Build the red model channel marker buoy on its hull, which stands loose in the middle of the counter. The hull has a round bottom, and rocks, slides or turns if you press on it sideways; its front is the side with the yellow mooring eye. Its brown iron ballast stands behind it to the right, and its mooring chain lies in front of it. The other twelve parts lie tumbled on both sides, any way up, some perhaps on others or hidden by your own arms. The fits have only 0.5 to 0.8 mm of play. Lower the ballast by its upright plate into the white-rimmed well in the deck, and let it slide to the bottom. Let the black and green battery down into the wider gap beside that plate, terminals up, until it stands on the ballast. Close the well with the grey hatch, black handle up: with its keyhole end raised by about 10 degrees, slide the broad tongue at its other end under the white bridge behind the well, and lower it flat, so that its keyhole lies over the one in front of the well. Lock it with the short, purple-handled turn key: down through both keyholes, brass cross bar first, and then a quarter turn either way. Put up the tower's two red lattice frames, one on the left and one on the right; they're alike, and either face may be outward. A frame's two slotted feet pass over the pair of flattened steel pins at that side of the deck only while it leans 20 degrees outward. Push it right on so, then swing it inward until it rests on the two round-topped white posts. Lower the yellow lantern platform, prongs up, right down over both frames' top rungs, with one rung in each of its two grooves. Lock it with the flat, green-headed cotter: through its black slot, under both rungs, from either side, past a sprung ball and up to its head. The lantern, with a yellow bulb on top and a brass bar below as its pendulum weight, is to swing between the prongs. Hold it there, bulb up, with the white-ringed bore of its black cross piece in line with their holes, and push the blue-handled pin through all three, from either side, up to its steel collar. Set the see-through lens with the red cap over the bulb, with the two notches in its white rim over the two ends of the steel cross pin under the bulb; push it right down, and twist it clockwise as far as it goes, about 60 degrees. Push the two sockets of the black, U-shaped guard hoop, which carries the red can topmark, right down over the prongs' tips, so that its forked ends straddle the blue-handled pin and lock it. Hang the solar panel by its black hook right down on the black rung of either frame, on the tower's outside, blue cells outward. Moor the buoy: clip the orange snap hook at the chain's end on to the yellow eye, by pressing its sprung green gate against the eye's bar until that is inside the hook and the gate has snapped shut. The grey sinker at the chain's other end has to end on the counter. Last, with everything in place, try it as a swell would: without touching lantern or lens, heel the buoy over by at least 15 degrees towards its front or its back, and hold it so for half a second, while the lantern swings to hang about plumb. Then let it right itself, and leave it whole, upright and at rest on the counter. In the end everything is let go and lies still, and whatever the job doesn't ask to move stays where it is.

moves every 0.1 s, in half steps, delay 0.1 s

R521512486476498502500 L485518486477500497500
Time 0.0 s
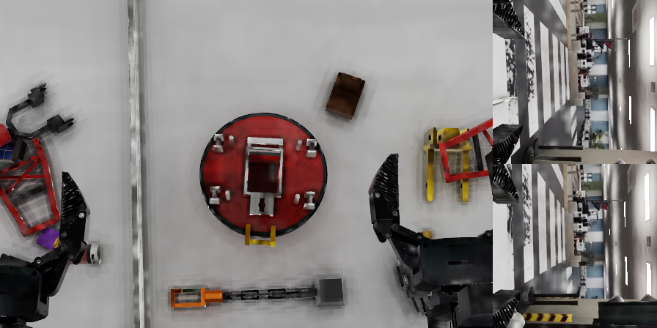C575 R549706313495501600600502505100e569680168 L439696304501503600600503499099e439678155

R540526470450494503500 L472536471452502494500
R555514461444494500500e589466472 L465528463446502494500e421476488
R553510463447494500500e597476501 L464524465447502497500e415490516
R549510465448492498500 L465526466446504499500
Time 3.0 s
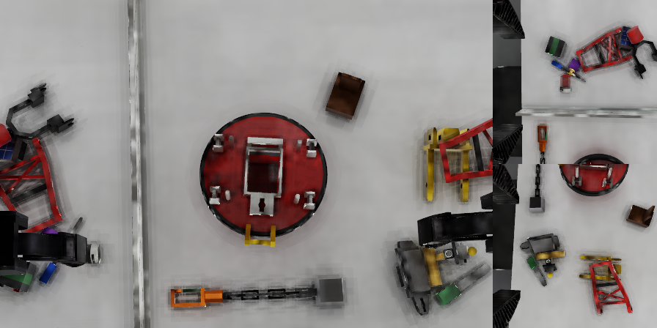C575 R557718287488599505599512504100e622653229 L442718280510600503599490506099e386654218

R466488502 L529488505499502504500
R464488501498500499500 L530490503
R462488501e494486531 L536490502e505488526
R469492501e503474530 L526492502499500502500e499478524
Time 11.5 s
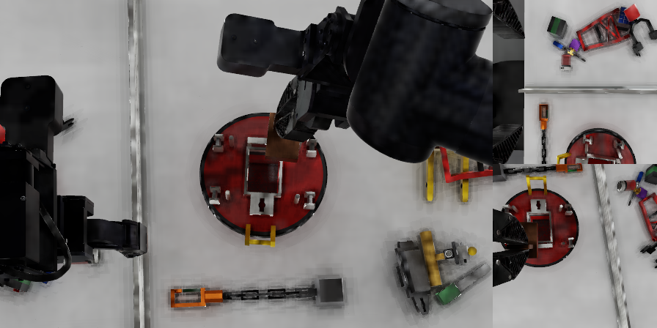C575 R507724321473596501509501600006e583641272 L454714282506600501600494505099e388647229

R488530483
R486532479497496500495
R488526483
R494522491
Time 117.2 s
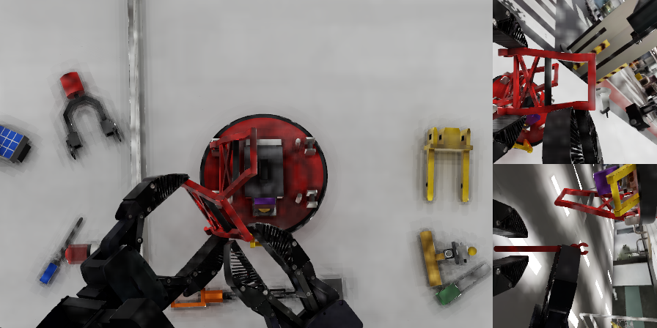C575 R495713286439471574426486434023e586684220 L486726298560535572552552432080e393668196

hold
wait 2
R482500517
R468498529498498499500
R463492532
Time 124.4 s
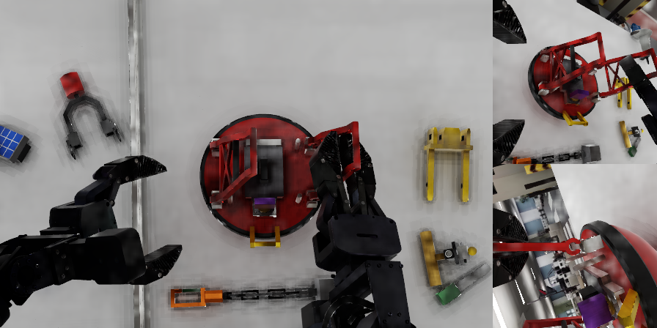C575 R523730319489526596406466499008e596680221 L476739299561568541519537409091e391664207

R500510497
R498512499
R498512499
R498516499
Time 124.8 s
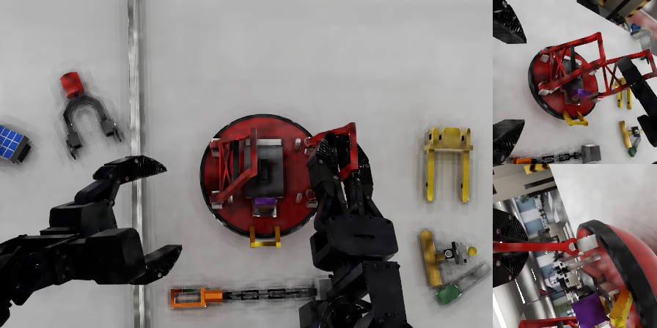C575 R523731319490525596406466499008e595680221 L476739299561568541519537409091e391664207

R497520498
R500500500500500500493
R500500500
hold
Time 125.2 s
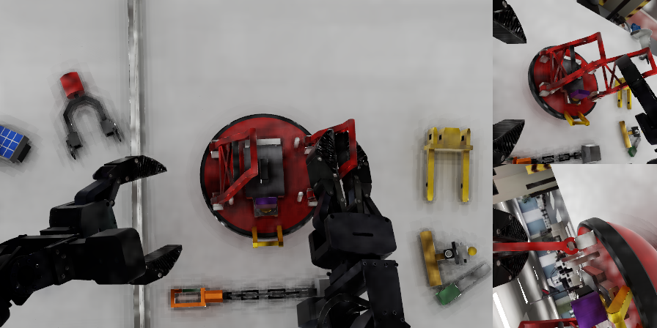C575 R523731320489524596406466498008e594681221 L476739299561568541519537409091e391664207

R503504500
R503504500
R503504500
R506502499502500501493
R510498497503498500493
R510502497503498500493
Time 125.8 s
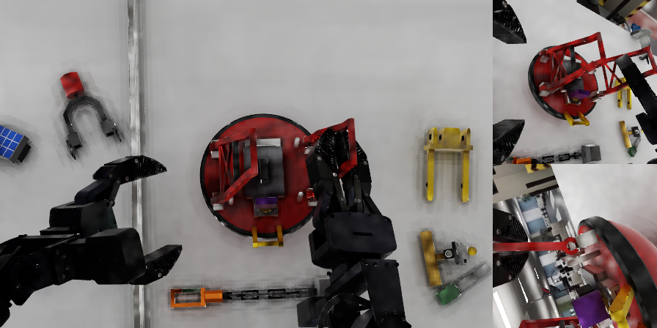C575 R523731320489524596406465498008e594681221 L476739299561568541519537409091e391664207

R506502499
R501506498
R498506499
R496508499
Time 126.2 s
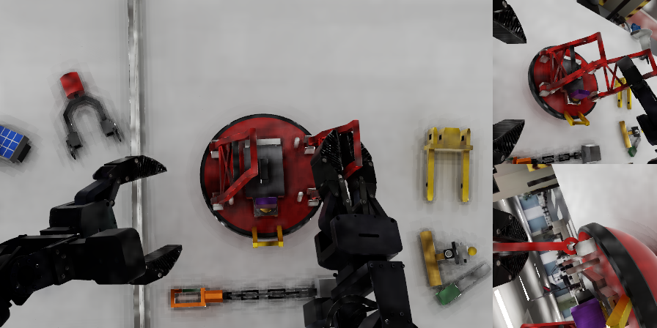C575 R524732320488523597406465497008e594681221 L476739299561568541519537409091e391664207

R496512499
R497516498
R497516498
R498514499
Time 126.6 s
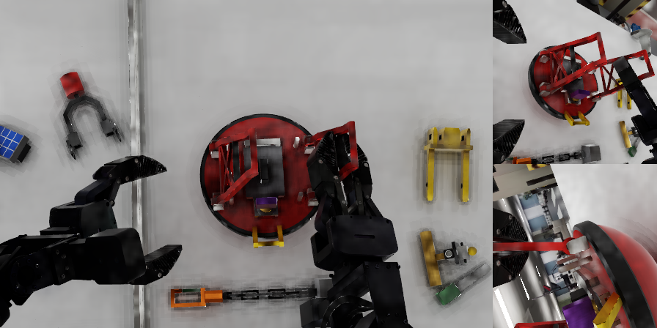C575 R523734320488523597406465496008e593681221 L476739299561568541519537409091e391664207

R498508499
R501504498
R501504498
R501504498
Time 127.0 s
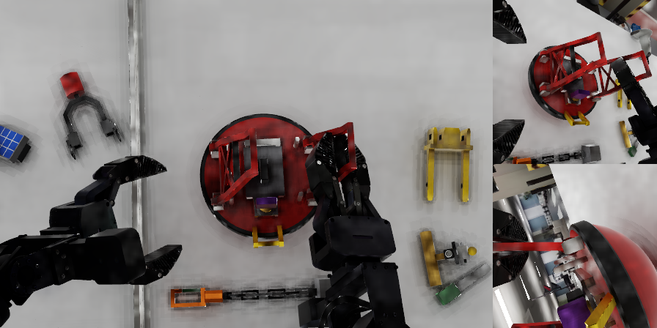C575 R523734320488522597406465497008e592682221 L476739299561568541519537409091e391664207

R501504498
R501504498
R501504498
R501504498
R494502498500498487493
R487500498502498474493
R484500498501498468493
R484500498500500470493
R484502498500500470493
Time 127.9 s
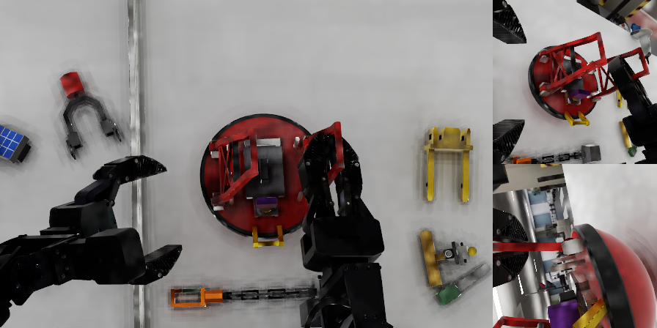C575 R520733320492523597401484496008e591681224 L476739299561568541519537409091e391664207

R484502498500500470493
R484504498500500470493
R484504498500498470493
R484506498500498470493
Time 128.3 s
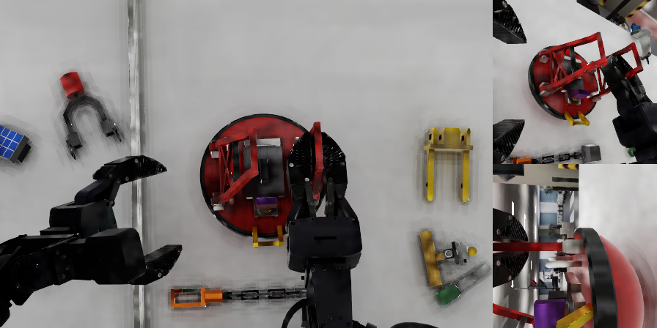C575 R516733320497523597400506495008e589681228 L476739299561568541519537409091e391664207

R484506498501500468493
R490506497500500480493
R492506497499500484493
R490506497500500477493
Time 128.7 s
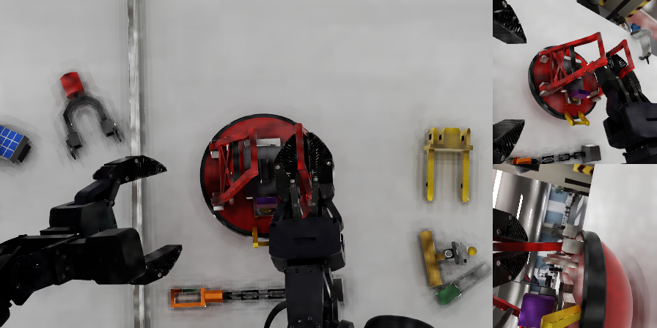C575 R514734320501522597403522496008e585681231 L476739299561568541519537409091e391664207

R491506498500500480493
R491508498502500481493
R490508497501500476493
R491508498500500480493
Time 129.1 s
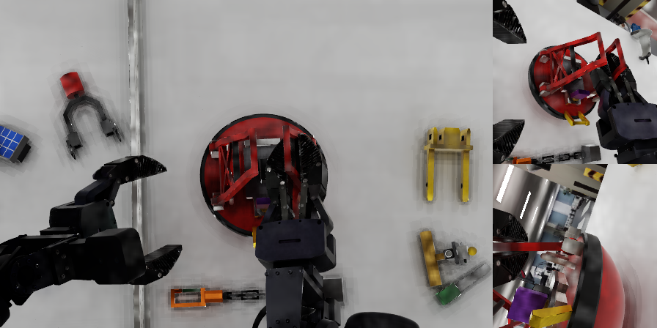C575 R511734319504521598407537496008e582682233 L476739299561568541519537409091e391664207

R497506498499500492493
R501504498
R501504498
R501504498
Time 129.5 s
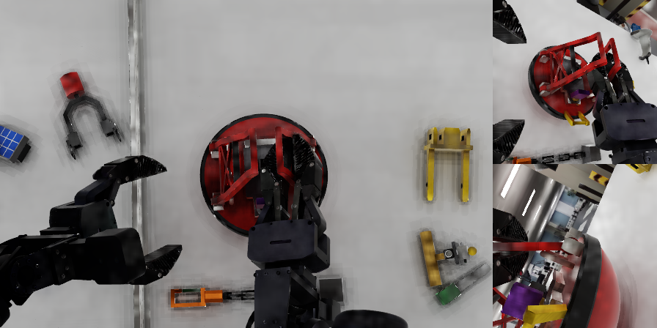C575 R511735319505521598409541496008e581682233 L476739299561568541519537409091e391664207

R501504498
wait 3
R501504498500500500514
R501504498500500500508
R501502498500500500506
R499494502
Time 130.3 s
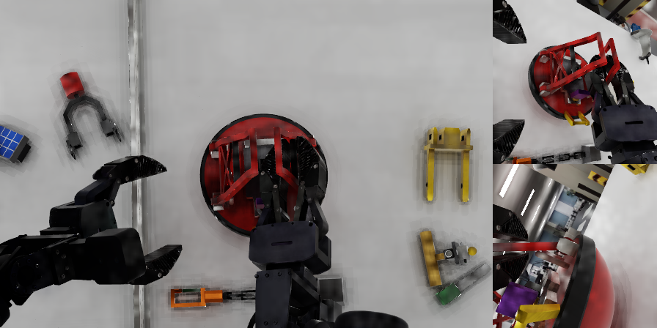C575 R511736319505522598409541496015e581682233 L476739299561568541519537409091e391664207

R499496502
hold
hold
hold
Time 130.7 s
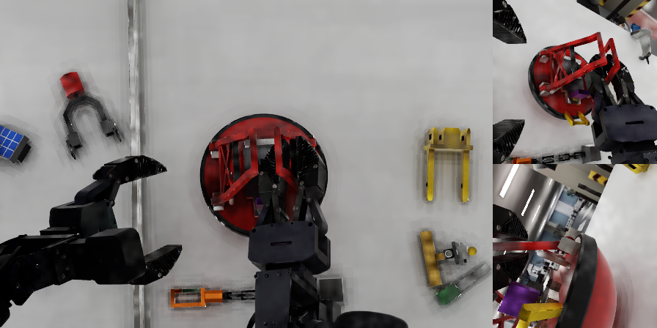C575 R511735319505521598409541496015e581682233 L476739299561568541519537409091e391664207

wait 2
R499496484
R500492467
R496488442
R494486428
R490488420
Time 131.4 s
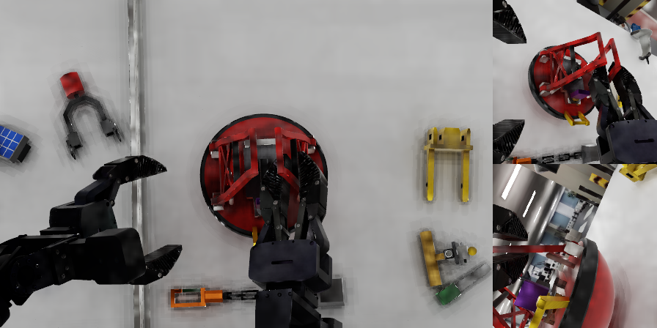C575 R511733310506521598409541497015e584682230 L476739299561568541519537409091e391664207

R493486420
R496476459472498507508
R498464499446498514508
R501440528446500524514
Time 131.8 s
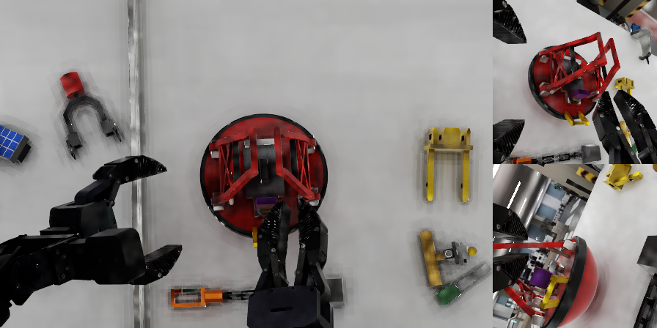C575 R511731299504542591407536488020e589680229 L476739299561568541519537409091e391664207

R504444528448502528510
R515458524448504528514e535472524
R518458529451506531510e530472523
R524468528453508535515
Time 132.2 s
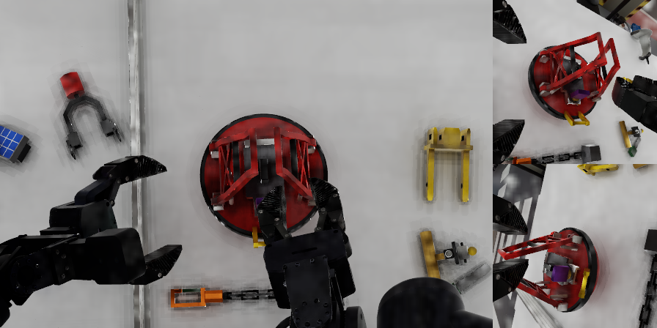C575 R512724302493575566402508480035e597674235 L476739299561568541519537409091e391664207

R528472529455510536511
R535480529456514535515
R537482531457516537510
R541488526458520539515
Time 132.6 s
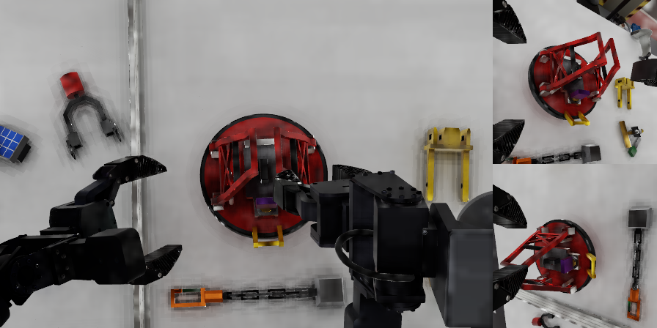C575 R516720305472588538404474490051e605667238 L476739299561568541519537409091e391664207

R545492527460522540511
R543500523461524541515
R547506521461526541510
R546510515463528542514
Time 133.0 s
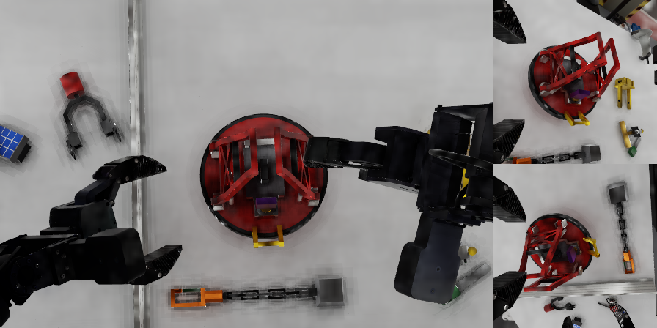C575 R524719309449584519417447516067e610663237 L476739299561568541519537409091e391664207

R548512516466530542510
R549518515469534541510
R550520513469536541506
R548524509470538540500
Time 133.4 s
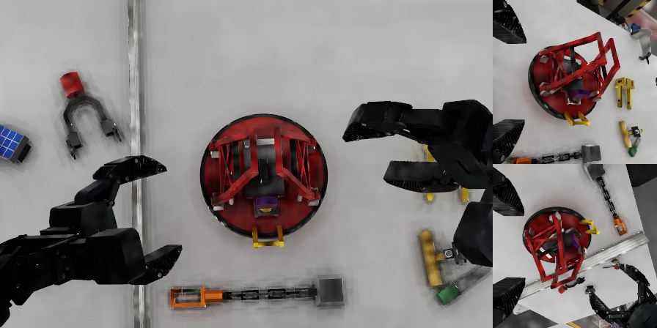C575 R532721312428568515445431547079e613662232 L476739299561568541519537409091e391664207

R548524509471540538500
R546528505474542538500
R545530507474544538500
R542532501475546536500
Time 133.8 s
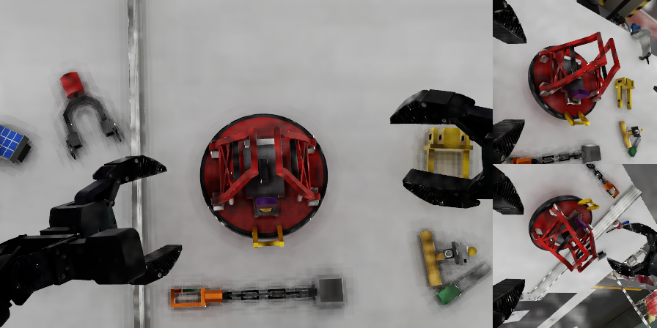C575 R541724315418549528483432571080e614665225 L476739299561568541519537409091e391664207

R543534503476548535500
R540536497476548535500
R538538499476550532500
R535538497478552529500
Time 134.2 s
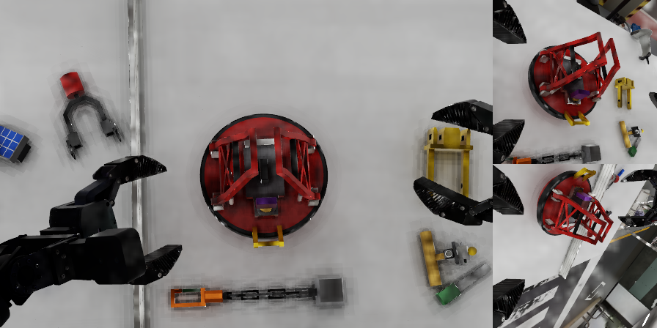C575 R551731317421535551527446580080e612669214 L476739299561568541519537409091e391664207

R532534494478552529500
R529538492478552529500
R528538493479552524500
R523538490477554523500
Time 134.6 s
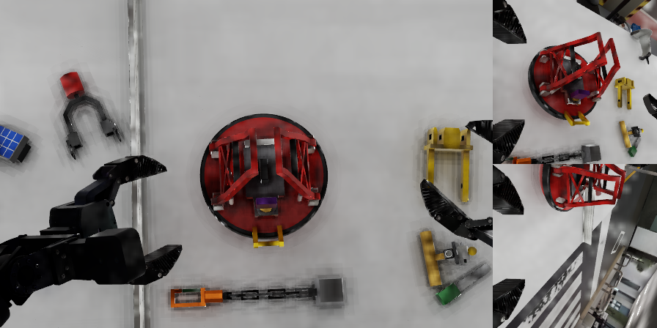C575 R559739317440532574565466568080e609673202 L476739299561568541519537409091e391664207

R523534490479554521500
R518538486477554520500
R517538488478556519500
R511536486477556517500
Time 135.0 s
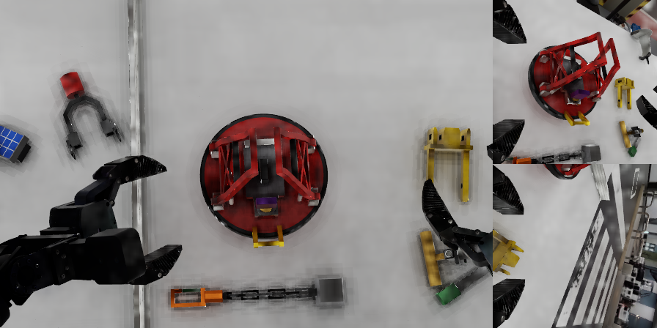C575 R565747315470539587591485538080e602676191 L476739299561568541519537409091e391664207

R506538485475554516500
R503540482475554516500
R501546478474554515500
R495526486486530509500
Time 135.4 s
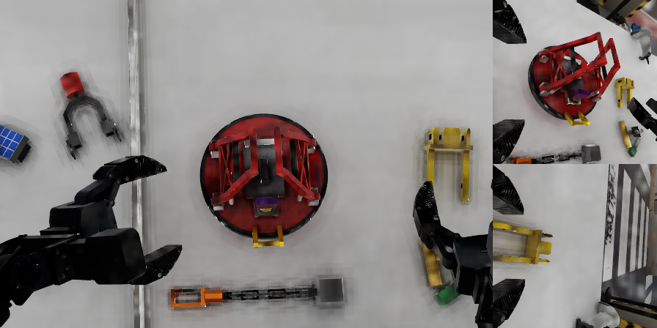C575 R568758310501555584600498500080e591681185 L476739299561568541519537409091e391664207

R493500502499508504500
R501494506
R498496503
R498498503
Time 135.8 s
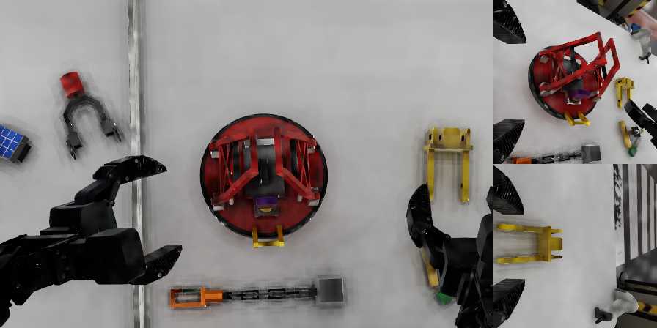C575 R567758310503555583600500497080e586683184 L476739299561568541519537409091e391664207

R498498503
R498498503
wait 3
R498508529
R496514558
R496512565
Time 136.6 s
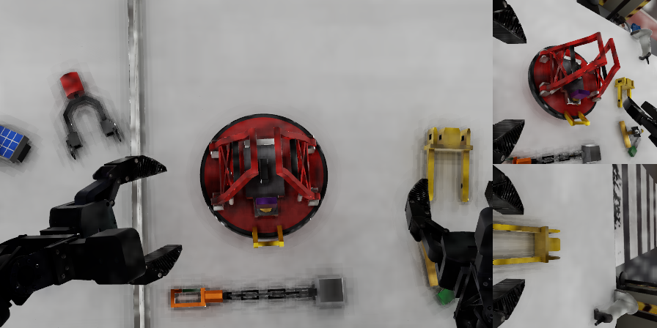C575 R567759316503555583600500497080e585684189 L476739299561568541519537409091e391664207

R498522559e499512564
R500532556e499508567
R503522535
R500514523
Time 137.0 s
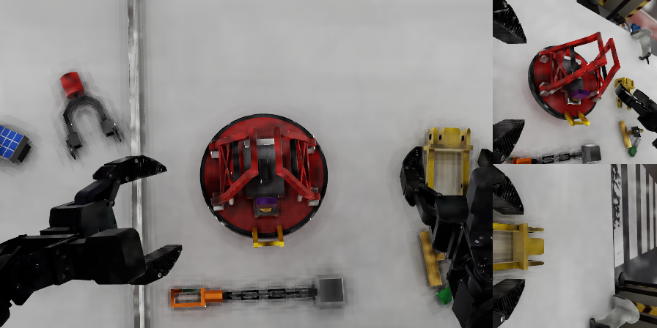C575 R567764326503555584600500496080e583686199 L476739299561568541519537409091e391664207

R498516519
R498510513
R498502506e507498510
R497502500499500502460e509498504
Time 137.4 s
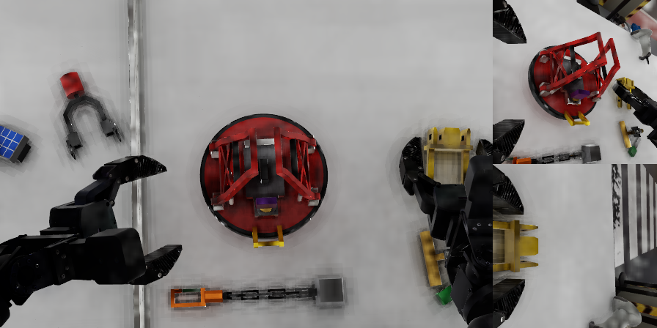C575 R566765328503555584600500496080e583687203 L476739299561568541519537409091e391664207

R503500500500500500460
R503500500500500500460
R503502500498500499460
R501502498498500499460
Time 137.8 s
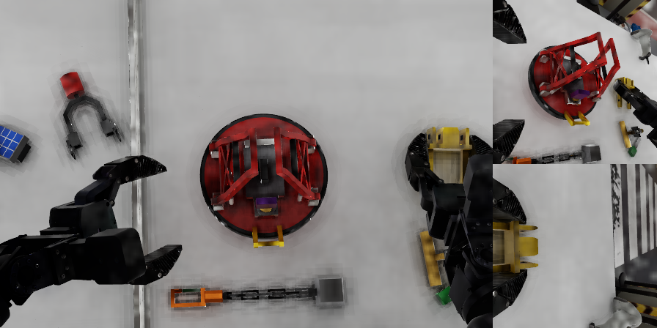C575 R566765329503555583600500497058e583687203 L476739299561568541519537409091e391664207

R501500498500500500460
R501490498
R501480498
R500452503
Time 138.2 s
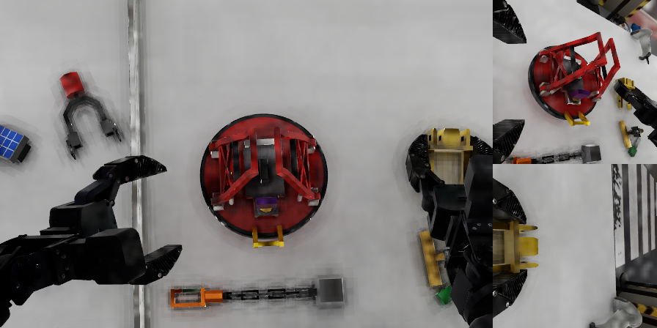C575 R567764328503555583600500497058e585686203 L476739299561568541519537409091e391664207

R500432503
R499450504
R499482502
hold
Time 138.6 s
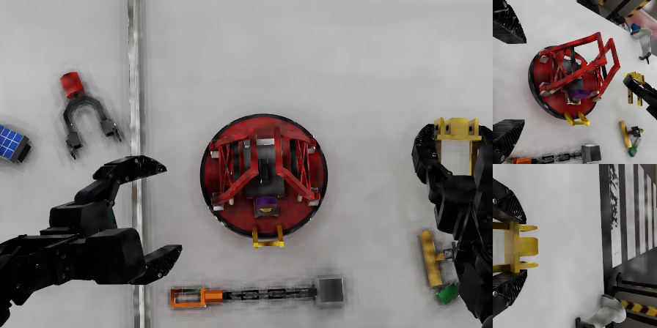C575 R567756329503555583600500497058e588685200 L476739299561568541519537409091e391664207

hold
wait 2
R494446501515478496490 L492472514474502505500
R490394500530454493490 L482444527446504512500
R488382496537446488490 L480410555445504513500
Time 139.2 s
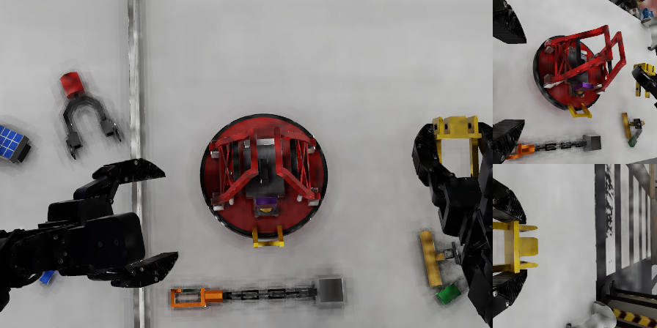C575 R565745329489546588599498513058e594682198 L474736299559578523516516403091e393662216

R479396491535446487490 L483412555443504512500
R470406490534446485490 L480422550440504512500
R468406489533446483490 L477424550440502512500
R464414488530446480490 L481454538468500509500
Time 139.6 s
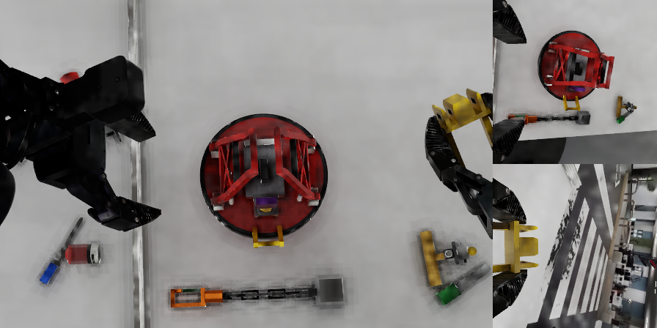C575 R559724327457526587586481548058e609673198 L471720306552583483512473405091e401657238

R460418490529446479490 L488484526496498505500
R454418491531446476490 L493504502
R452422491531448473490
R447430490529450472490
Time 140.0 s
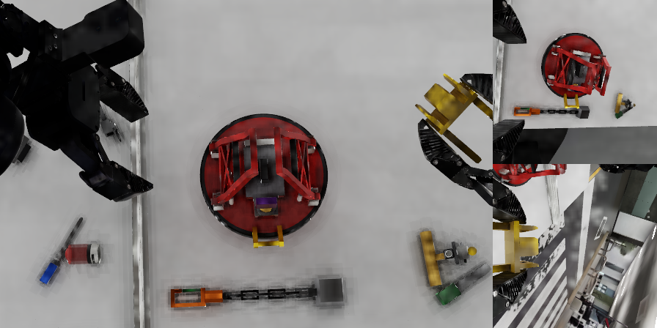C575 R549707324430519568556456570058e617666206 L470718309551584481513471405091e405653245

R444430490529450469490
R443438489528450466490
R440440490529452465490
R439450491529454462490
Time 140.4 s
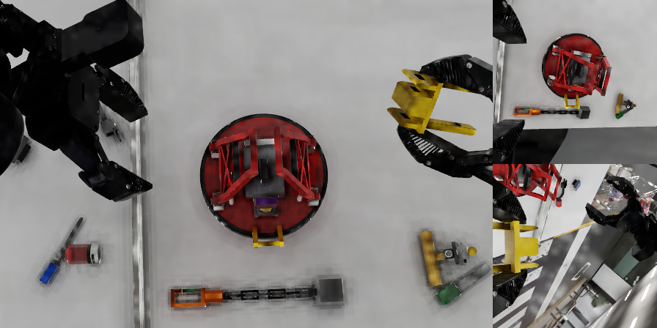C575 R537696321415528544516433573058e620661217 L470718309551584481513471405091e405653245

R437452490529454459490
R437460490530458457490
R437464490530460457490
R437476490529464455490
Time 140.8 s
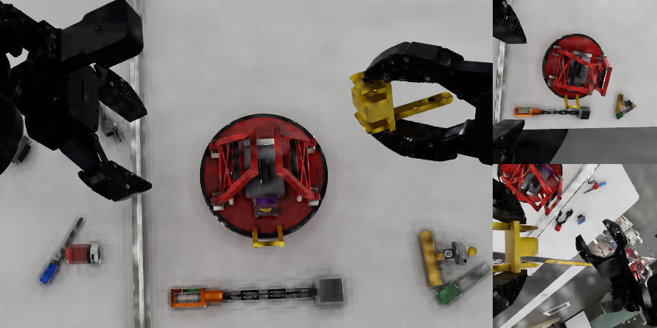C575 R525690318416549524472423557058e618658230 L469718309551584481513471405091e404653245

R439484491531466453490
R440494490532468451490
R443500492532472451490
R444510490532474449490
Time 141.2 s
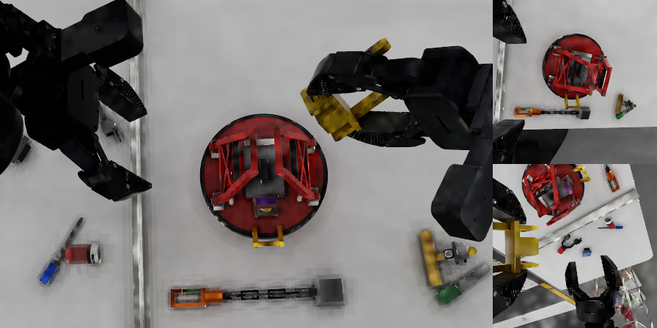C575 R514691316434572521434431530058e612657242 L469718309551584482513471405091e404653245

R447520490532476449490
R452532491534480448490
R458542493536484449490
R463556492536486449490
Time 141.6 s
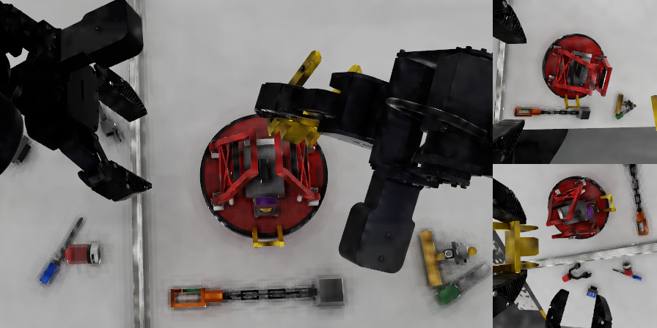C575 R507698315463586534409458506058e601660251 L469718309551584482513471405091e404653245

R470568493537490448490
R478590493537494448490e430544502
R482606491537494451490
R490574487520496470490
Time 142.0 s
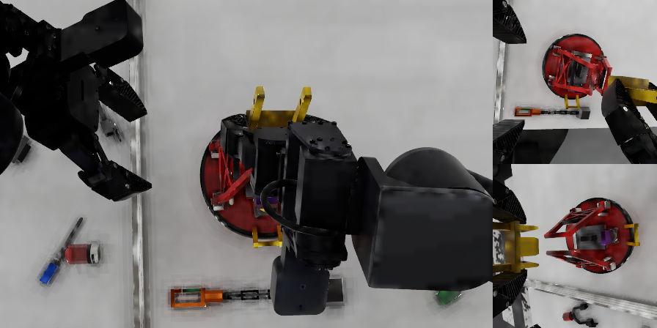C575 R503714317493581559400495495058e590665253 L469718309551584482513471405091e404653245

R494530485502498491490
hold
R500498503
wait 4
R500502503
R499504504502500501490
R499508504
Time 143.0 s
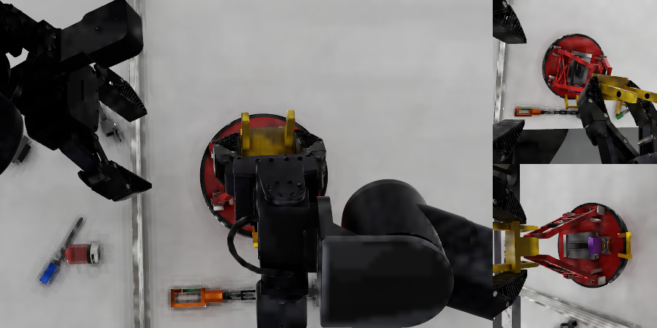C575 R502718315495580559400498494058e586668252 L469718309551584482513471405091e404653245

R500514500
R502516497
R501514496
R500512497
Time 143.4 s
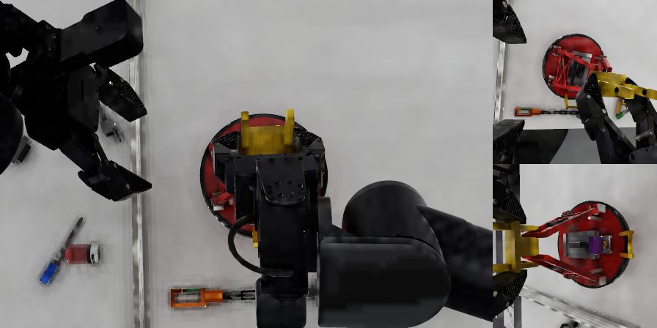C575 R502720315495580560400498494058e586669252 L469718309551584482513471405091e404653245

R501512498
R500510500
R500510500
R499506502
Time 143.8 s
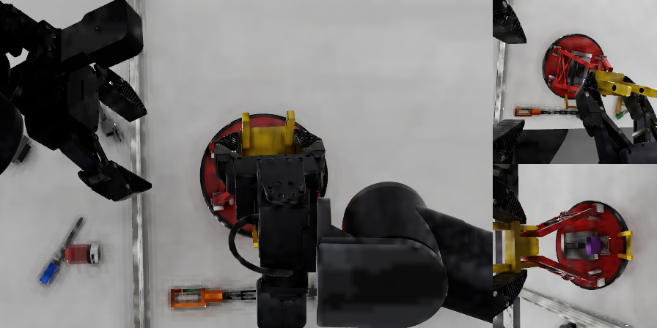C575 R502721316495580560400498495058e586669251 L469718309551584482513471405091e404653245

R499504502
R499504502503500500490
R499504502506500499490
R500504500507500500490
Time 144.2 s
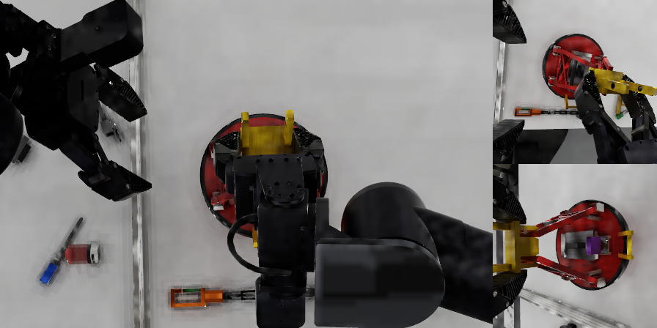C575 R502722316496579561400499495058e586669251 L469718309551584482513471405091e404653245

R500506500507500500490
R501508498507500500490
R501508496507500500490
R501510496507500500490
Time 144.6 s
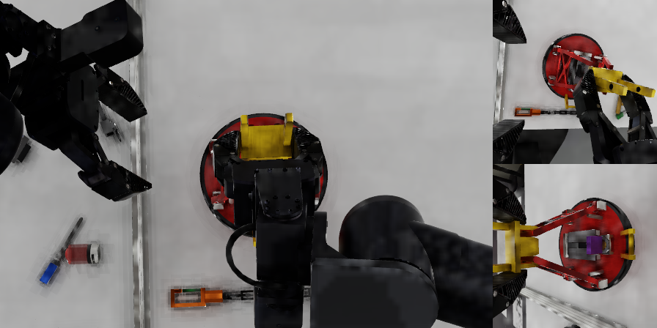C575 R502722316496575566400499495058e586670249 L469718309551584482513471405091e404653245

R501510496509498502490
R502512494507498500490
R502514494507500500490
R501508498
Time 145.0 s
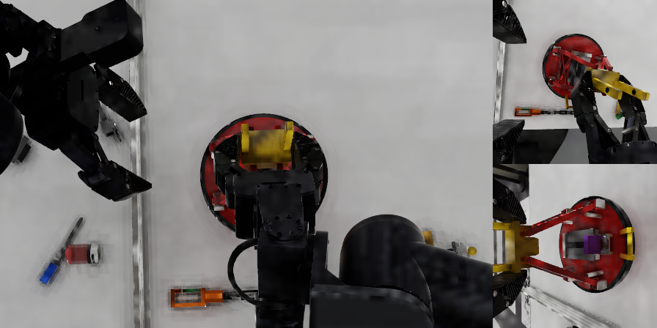C575 R502724316495571570400498495058e587672247 L469718309551584482513471405091e404653245

R501508496
R501504498
hold
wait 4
R501504498498500499514
